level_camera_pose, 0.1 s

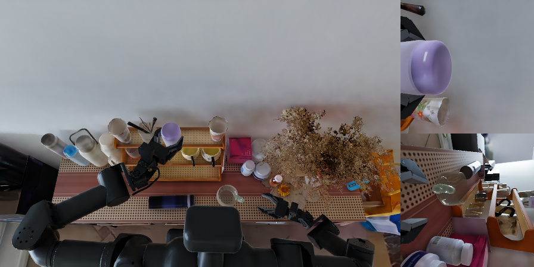R 288 1242 176, -88 22 41, 42 -1 91, 56. L -111 868 378, 52 11 85, 85 1 -52, 74. Camera 1302, -1 92 40, 100 1 0
R572810294412522541542499591056 L472717345552511585585501448074

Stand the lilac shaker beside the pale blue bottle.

R570810292412521542543500590055 L464717339558509581581500442032
